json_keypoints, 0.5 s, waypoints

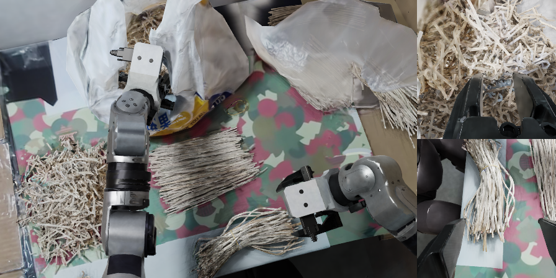R 170 -131 106, -5 59 -81, 100 8 0, 69. L 453 31 85, 63 -36 -69, -48 -88 2, 26. Camera 80 22 989, 26 -6 -97, -21 -98 0
{"right": {"points": [175.4, -201.2, 202.6, 125.3, -134.5, 105.6, 213.9, -127.1, 105.6]}, "left": {"points": [377.0, 74.5, 167.5, 442.1, 11.1, 85.8, 464.1, 51.7, 84.9]}}

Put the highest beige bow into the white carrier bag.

{"right": {"points": [175.4, -201.2, 202.5, 125.3, -134.5, 105.4, 213.8, -127.0, 105.5]}, "left": {"points": [378.4, 71.9, 172.2, 444.3, 9.0, 91.0, 466.1, 48.1, 90.7]}}
